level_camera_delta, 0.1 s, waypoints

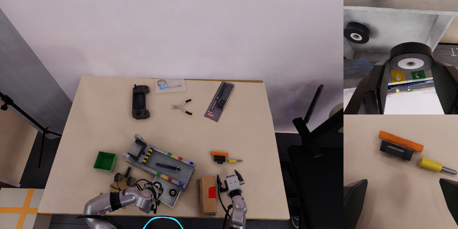R 260 1058 255, -13 41 90, 96 -17 22, 82. L -74 1025 193, 23 86 45, -90 2 43, 45. Camera 1099, 0 88 48, 100 1 0

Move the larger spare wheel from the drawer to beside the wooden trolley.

L458441510483477477455
